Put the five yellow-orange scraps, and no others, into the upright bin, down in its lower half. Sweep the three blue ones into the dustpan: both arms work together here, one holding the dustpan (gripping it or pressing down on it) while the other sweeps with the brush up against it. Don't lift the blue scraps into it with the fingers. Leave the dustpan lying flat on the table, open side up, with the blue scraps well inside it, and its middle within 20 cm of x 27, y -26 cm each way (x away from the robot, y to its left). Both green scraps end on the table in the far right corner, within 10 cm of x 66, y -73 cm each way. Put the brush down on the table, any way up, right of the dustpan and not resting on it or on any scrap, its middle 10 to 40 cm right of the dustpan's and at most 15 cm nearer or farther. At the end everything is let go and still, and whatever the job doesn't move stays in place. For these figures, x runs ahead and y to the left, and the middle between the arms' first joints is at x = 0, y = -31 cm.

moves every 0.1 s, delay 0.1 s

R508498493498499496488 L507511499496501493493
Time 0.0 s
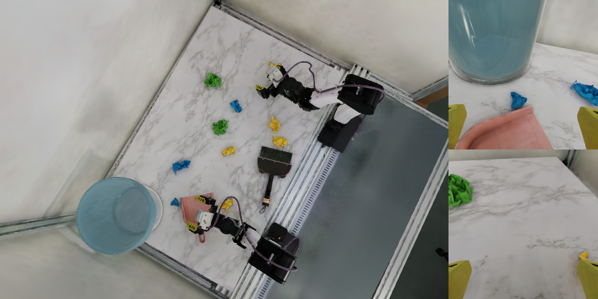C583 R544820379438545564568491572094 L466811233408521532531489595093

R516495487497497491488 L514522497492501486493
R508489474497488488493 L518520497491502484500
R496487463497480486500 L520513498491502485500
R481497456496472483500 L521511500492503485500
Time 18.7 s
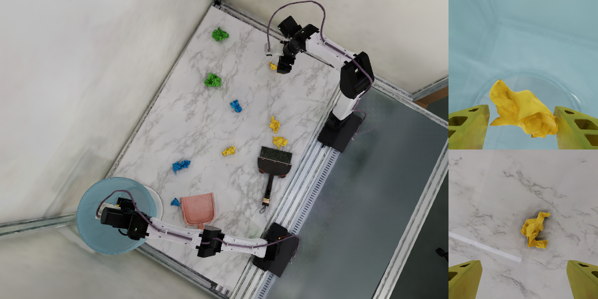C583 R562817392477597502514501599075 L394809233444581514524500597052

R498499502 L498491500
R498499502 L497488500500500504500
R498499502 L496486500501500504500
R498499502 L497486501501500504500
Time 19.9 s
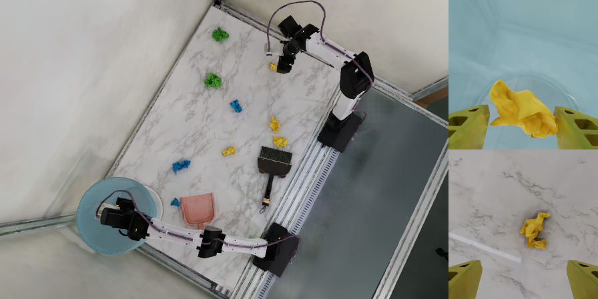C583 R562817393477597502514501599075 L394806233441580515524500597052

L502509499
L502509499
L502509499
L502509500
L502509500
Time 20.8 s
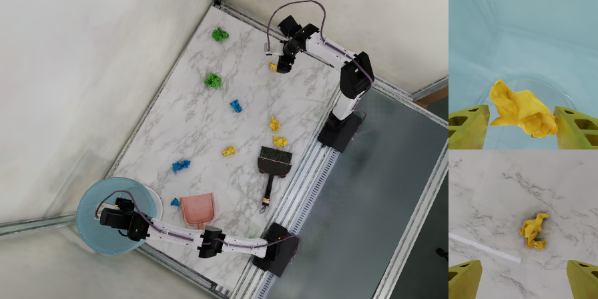C583 R562817393477597502514501599075 L394804233441579515524500597052

L501510500
L501507500
L501506500
L501505500
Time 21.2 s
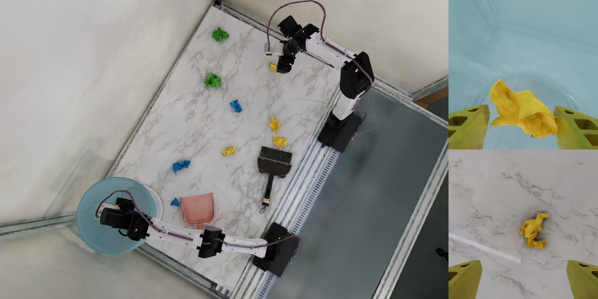C583 R562817393477597502514501599075 L394806233441580515524500597052

L501505500
L501504500
L500502500
hold
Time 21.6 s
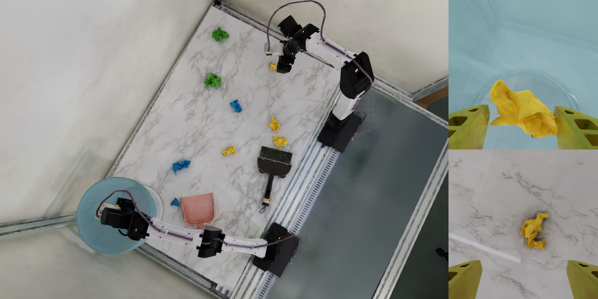C583 R562817393477597502514501599075 L394807233443581514524500597052

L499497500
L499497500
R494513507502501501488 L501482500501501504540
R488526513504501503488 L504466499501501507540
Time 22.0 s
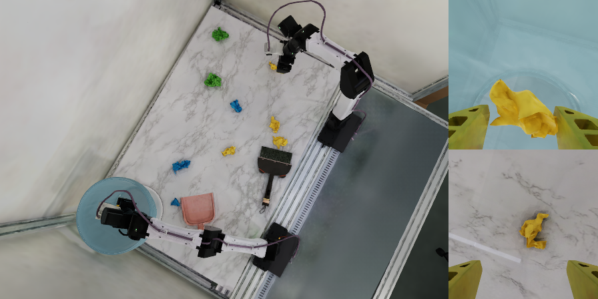C583 R562817393477597503514501599072 L394808233443581514524500597061

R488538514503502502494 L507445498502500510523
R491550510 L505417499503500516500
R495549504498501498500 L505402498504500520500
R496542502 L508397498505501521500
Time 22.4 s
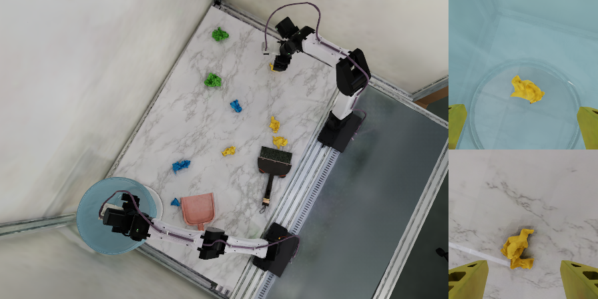C583 R559824397475597505516499599063 L398806232444582514524500597093

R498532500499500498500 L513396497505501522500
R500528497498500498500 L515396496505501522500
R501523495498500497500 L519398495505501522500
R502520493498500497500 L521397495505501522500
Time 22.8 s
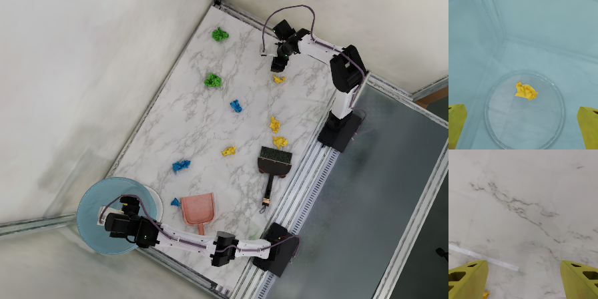C583 R557830399475597506517499599063 L402784231435574517524499597093

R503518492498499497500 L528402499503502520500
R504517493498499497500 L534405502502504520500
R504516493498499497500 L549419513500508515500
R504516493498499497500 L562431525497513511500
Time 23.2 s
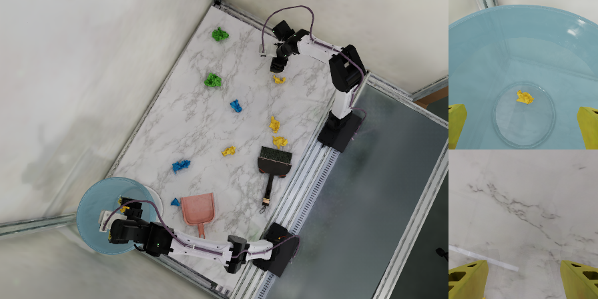C583 R557831398474597506517499598063 L409763230426564519525499597093

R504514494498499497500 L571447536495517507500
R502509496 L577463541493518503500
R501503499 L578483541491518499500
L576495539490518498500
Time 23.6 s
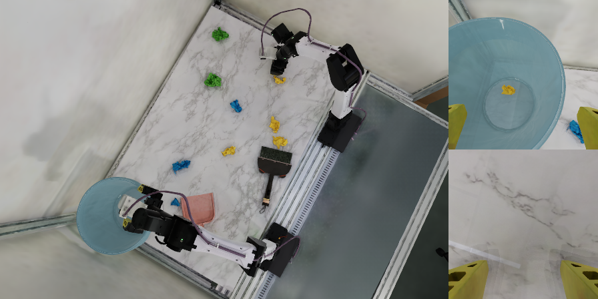C583 R558835397477597503517501599063 L428752243428562530540503592093

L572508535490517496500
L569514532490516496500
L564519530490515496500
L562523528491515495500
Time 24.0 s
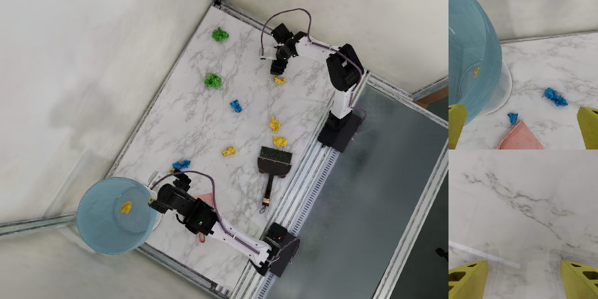C583 R558835397477597504517500599063 L450761259441573535558507581093

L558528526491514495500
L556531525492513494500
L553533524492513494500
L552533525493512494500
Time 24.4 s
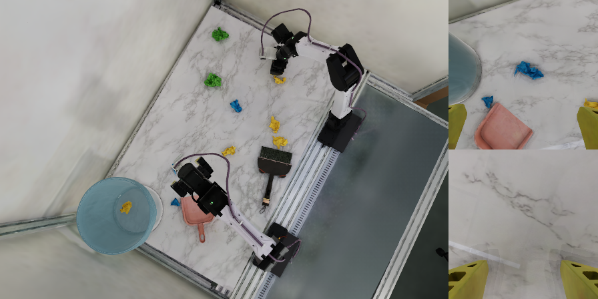C583 R558835397477597504517500599063 L468777270457583534572509569093

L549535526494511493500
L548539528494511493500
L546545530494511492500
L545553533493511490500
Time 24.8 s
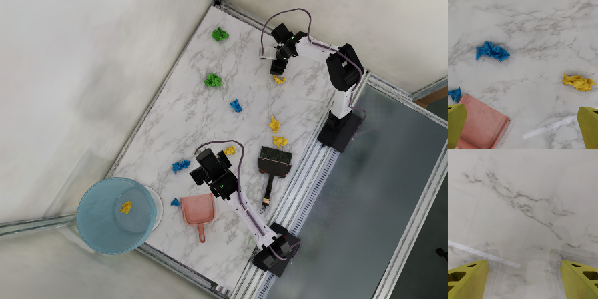C583 R558835397477597504517500599063 L486792278471591531582507557093

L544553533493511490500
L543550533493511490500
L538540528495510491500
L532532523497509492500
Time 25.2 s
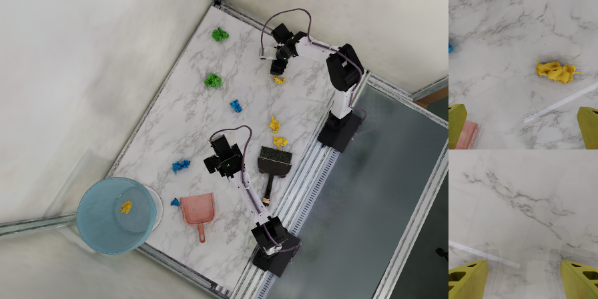C583 R558835397477597504517500599063 L499811287484596521589505546093

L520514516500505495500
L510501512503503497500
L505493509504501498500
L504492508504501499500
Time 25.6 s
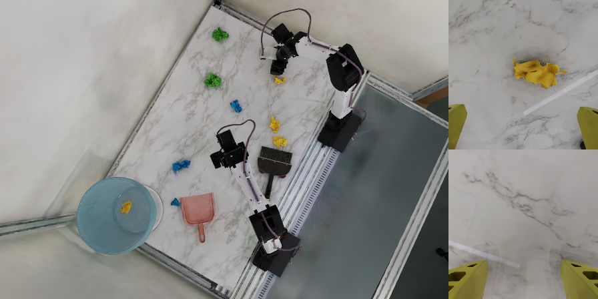C583 R558835397477597504517500599063 L505819290489598517591503541093

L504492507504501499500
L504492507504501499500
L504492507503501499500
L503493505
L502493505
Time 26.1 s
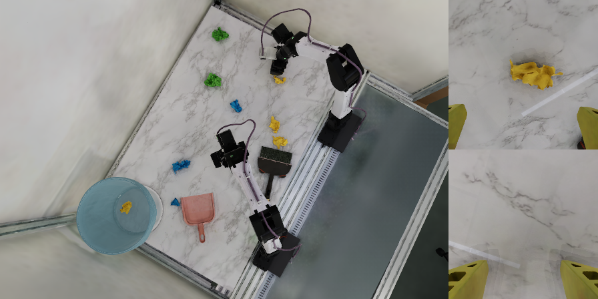C583 R558835397477597504517500599063 L506819291490598518591501541093

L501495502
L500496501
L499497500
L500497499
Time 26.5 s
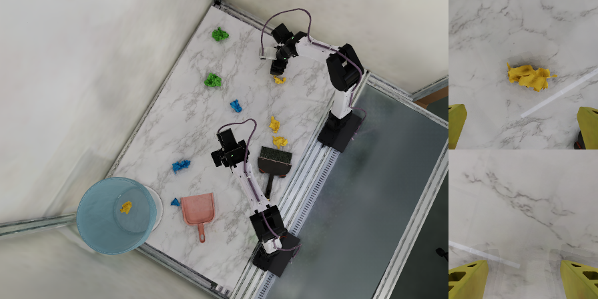C583 R558835397477597504517500599063 L506818292491598520591500541093

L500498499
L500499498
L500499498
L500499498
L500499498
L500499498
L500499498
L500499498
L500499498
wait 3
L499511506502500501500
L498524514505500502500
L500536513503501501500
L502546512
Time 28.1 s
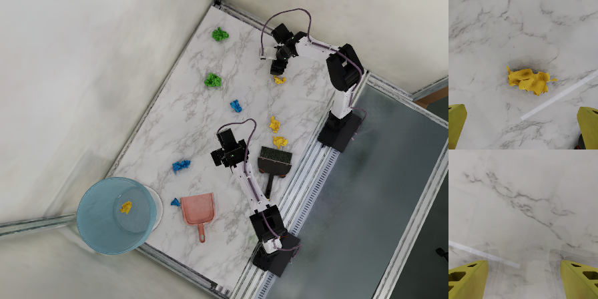C583 R558835397477597504517500599063 L506819293490597522591500541093

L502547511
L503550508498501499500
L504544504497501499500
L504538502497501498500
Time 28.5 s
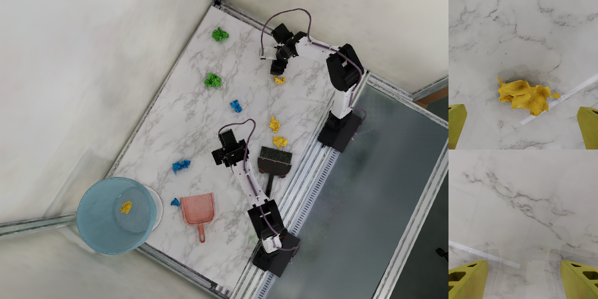C583 R558835397477597504517500599063 L506828295490597523592500540093

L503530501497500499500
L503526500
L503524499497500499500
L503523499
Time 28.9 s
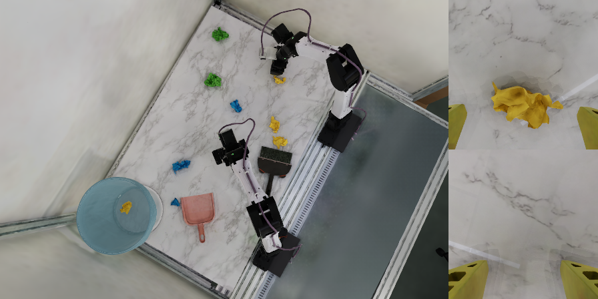C583 R558835397477597504517500599063 L507830296490597523592500540093

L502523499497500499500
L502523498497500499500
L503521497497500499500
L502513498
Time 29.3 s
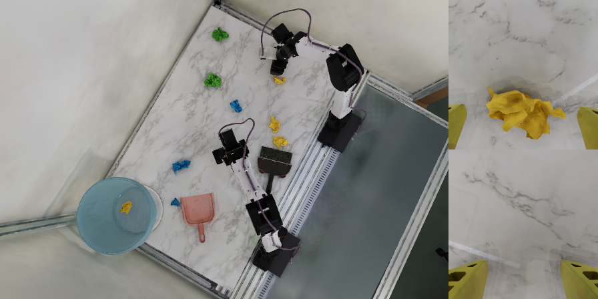C583 R558835397477597504517500599063 L507834296491597521592500539093

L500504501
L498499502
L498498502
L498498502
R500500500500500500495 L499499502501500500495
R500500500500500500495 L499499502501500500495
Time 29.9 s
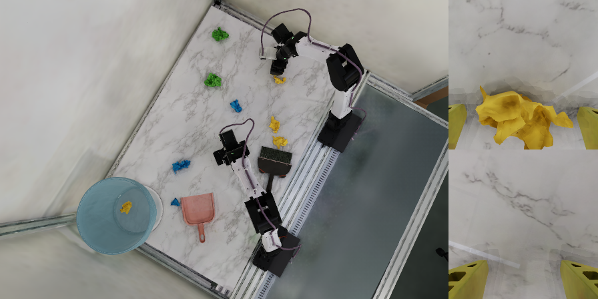C583 R558835397477597504517500599062 L508836295491598520592500539092

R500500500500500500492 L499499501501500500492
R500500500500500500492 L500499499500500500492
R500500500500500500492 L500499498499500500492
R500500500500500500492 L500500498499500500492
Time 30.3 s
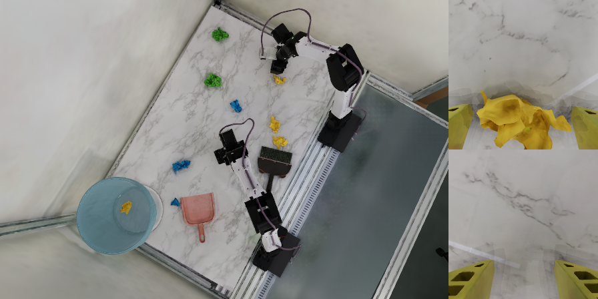C583 R558835397477597504517500599051 L507836296491597521592500539081

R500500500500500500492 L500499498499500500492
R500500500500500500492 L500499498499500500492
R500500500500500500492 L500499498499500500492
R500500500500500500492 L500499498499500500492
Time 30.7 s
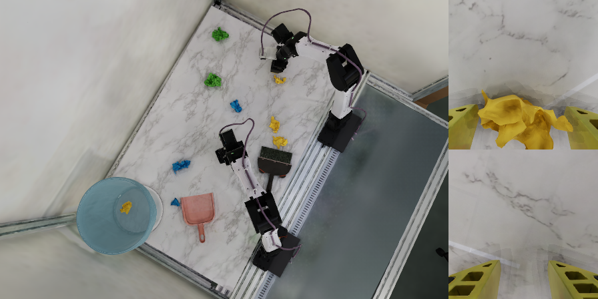C583 R558835397477597504517500599040 L507836296491597521592500539069

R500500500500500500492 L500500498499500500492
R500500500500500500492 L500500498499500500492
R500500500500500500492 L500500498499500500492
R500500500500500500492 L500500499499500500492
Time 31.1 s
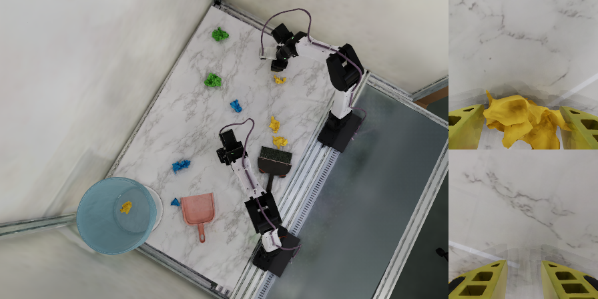C583 R558835397477597504517500599028 L507836296491597521592500539060

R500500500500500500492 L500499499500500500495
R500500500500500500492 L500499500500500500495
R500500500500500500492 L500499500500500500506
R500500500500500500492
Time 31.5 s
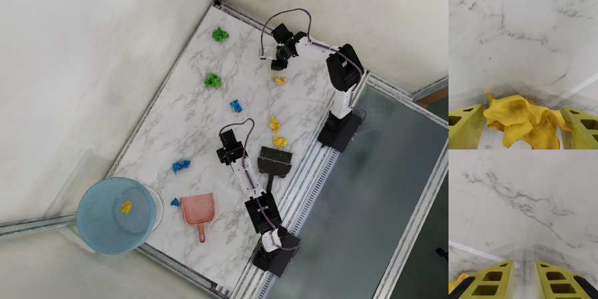C583 R558835397477597504517500599016 L507836296491597521592500539060

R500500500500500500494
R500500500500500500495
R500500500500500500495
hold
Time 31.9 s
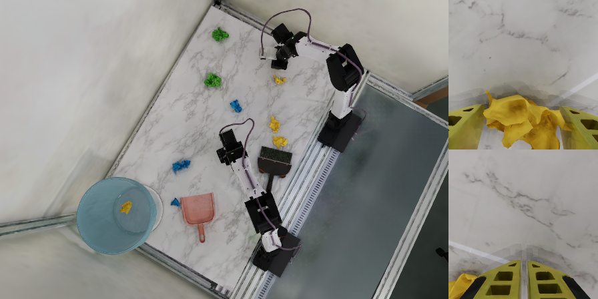C583 R558835397477597504517500599002 L507836296491597521592500539060

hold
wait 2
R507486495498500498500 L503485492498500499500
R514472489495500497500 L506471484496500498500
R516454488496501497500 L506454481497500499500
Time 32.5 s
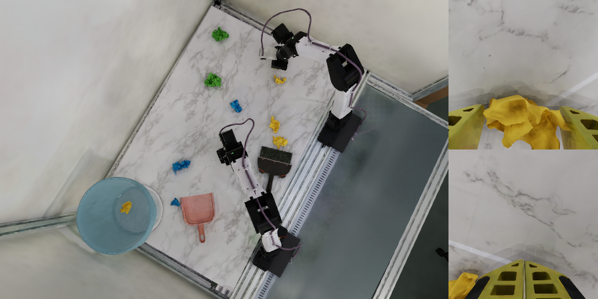C583 R559835396478597503516501599000 L508836295492598519592500539060

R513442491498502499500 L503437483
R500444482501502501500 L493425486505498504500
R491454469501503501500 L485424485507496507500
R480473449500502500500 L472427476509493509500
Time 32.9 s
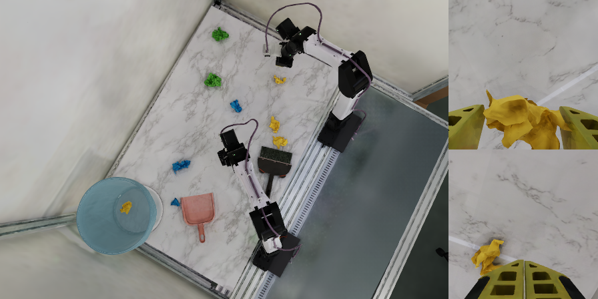C583 R560819392476597504516500599000 L509821291492598519592500539060

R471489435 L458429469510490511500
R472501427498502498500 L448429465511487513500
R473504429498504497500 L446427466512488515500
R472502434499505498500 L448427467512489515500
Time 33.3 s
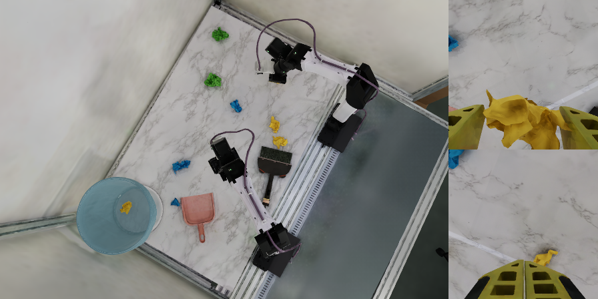C583 R550814369476597501507500600000 L497801283481595526586504550060

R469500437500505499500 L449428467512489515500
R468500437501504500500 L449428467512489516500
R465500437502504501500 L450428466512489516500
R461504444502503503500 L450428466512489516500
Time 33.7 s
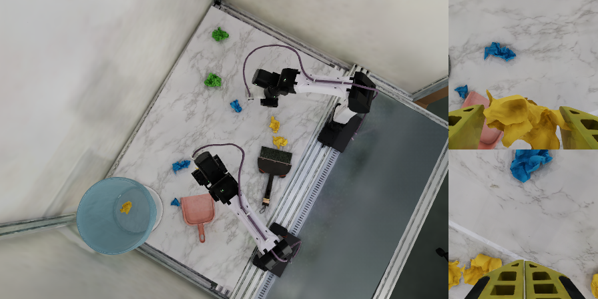C583 R541814343478598498500502600000 L480782274465588533578507563060

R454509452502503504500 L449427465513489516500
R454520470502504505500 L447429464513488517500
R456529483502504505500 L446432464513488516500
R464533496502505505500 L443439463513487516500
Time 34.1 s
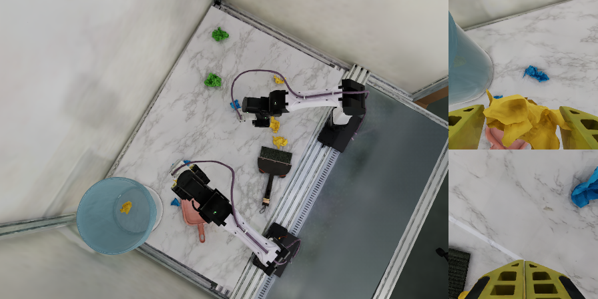C583 R532818325478598497495502600000 L462762262447577536565510575060

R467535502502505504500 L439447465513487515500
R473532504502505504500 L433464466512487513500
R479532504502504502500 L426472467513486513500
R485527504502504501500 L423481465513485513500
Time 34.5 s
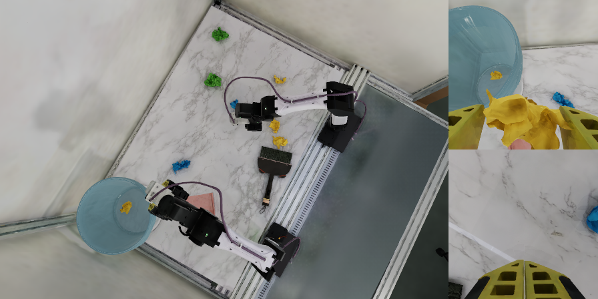C583 R526827324477597498496501600000 L444748248432566531549509587060

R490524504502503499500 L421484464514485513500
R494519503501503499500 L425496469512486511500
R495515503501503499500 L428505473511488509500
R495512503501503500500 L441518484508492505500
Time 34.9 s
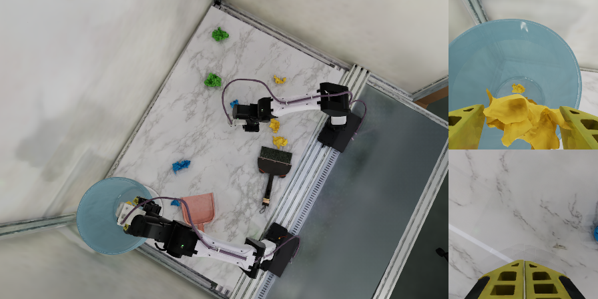C583 R524831325477597498496501600000 L422750234424562522531505595060

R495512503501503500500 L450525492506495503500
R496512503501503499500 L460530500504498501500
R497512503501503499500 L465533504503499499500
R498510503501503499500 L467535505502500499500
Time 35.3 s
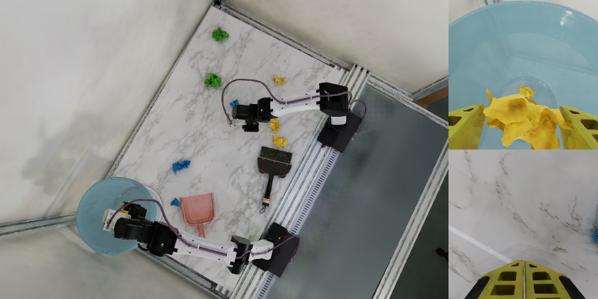C583 R524832325477597498497501600000 L410765230428567517525502597059

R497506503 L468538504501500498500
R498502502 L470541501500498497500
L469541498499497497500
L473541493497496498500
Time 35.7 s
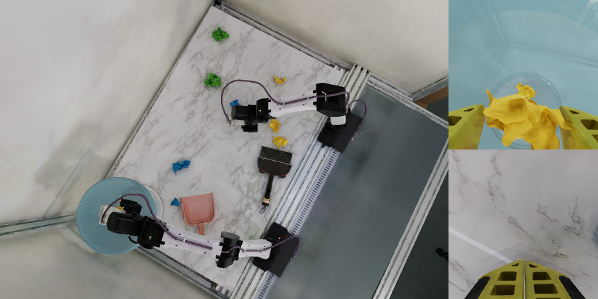C583 R523834325477597499499500600000 L403780232433573515525502597059

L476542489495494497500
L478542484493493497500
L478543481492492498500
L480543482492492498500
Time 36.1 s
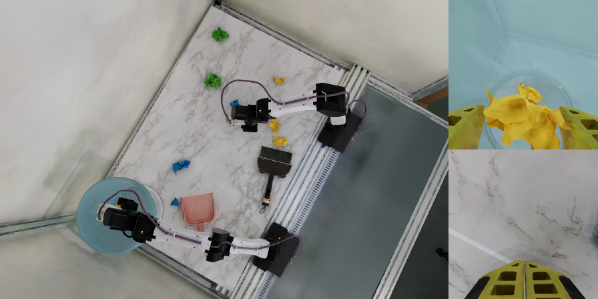C583 R523834325477597500499500600000 L398795231438577510522506597059

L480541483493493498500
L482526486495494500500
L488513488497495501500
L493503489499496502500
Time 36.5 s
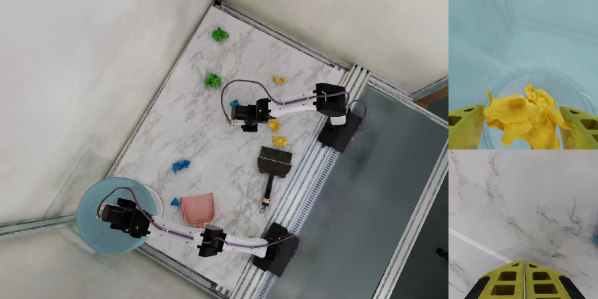C583 R523834325477597500499500600000 L394807229441581503519511598059

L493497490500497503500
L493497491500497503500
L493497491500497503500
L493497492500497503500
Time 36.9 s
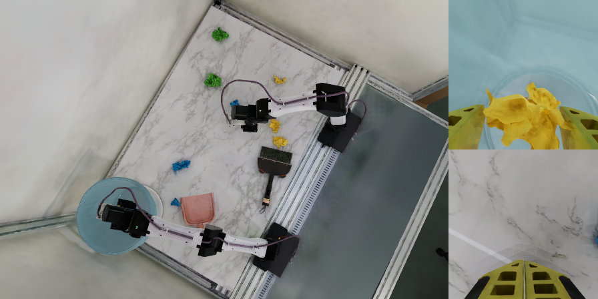C583 R523834325477597500499500600000 L394808228441581501518512598059

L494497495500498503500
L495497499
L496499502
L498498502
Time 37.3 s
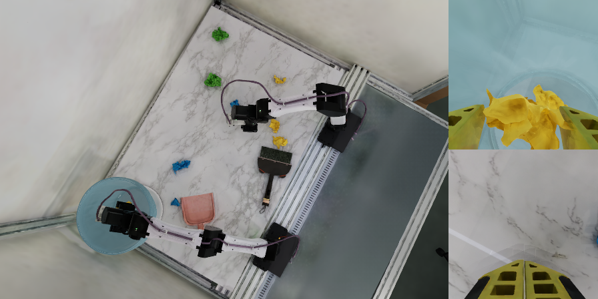C583 R523834325477597500499500600000 L393808226440580499516512598059

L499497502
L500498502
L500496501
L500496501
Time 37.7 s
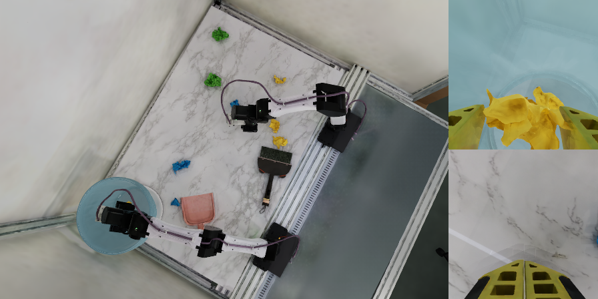C583 R523834325477597500499500600000 L393808226440580499515512598059

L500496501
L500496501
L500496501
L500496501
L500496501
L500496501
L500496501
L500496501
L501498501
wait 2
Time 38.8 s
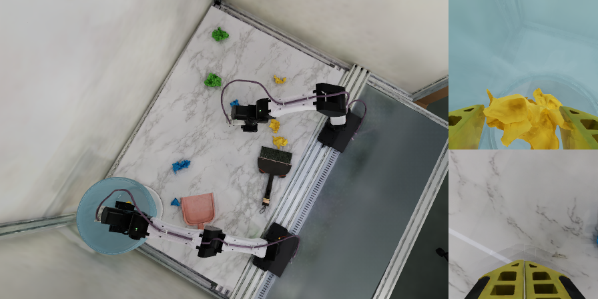C583 R523834325477597500499500600000 L392807226439579500515512598059

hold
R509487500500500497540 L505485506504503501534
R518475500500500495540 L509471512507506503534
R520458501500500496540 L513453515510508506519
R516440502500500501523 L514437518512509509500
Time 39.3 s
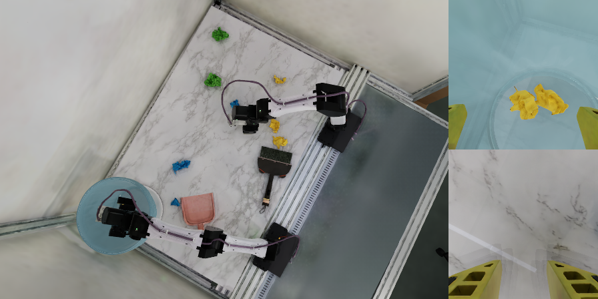C583 R528834325485599499499500600048 L395805227440580502517510598092

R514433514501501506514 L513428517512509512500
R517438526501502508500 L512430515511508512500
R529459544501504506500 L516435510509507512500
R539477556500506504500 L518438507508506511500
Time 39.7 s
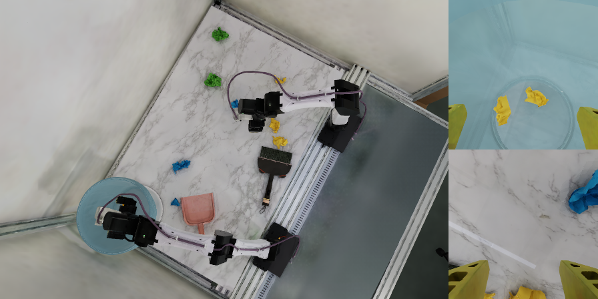C583 R531819329478598501501500600062 L399784229432572511521504598092

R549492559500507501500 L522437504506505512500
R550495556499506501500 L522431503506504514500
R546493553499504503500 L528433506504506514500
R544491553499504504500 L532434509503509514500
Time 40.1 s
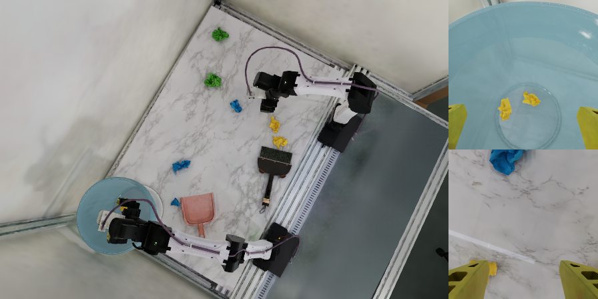C583 R546818351480598505515498599062 L406765228424564516522502598092

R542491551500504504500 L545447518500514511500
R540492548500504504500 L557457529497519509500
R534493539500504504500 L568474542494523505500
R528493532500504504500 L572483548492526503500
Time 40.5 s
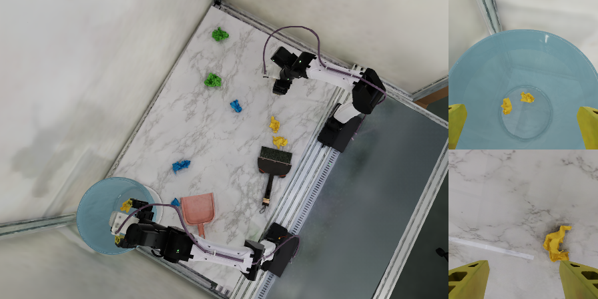C583 R561819371481598507528498596062 L421748231420556522530505595092

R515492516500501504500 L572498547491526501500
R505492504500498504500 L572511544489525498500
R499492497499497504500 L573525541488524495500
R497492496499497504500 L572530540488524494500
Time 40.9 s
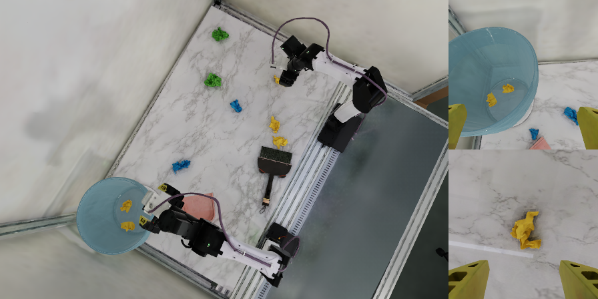C583 R567819378481598508533498594062 L445744245426556536551513585092

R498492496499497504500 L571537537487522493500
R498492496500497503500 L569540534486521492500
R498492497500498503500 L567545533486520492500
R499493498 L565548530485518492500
